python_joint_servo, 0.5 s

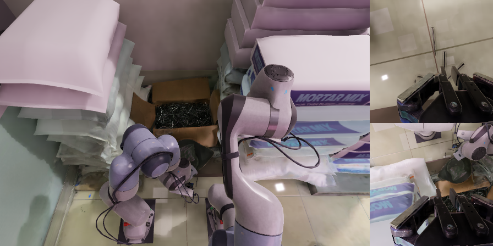R joints -16 -54 6 -113 5 65 1, 202 -244 723, 9 -2 -100, 17 98 0, 24. L joints -36 19 -20 -165 -9 178 -34, 149 -15 76, -15 0 -99, 21 98 -3, 19. Camera -176 0 1379, 54 -3 -84, -2 -100 2
right.servo_j([-0.272, -0.942, 0.108, -1.969, 0.092, 1.143, 0.015])
right.gripper.move(0.024)
left.servo_j([-0.620, 0.326, -0.350, -2.879, -0.152, 3.111, -0.593])
left.gripper.move(0.019)

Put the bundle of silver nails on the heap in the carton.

right.servo_j([-0.270, -0.944, 0.109, -1.977, 0.098, 1.148, 0.017])
right.gripper.move(0.025)
left.servo_j([-0.939, 0.478, -0.128, -2.866, -0.171, 3.332, -0.676])
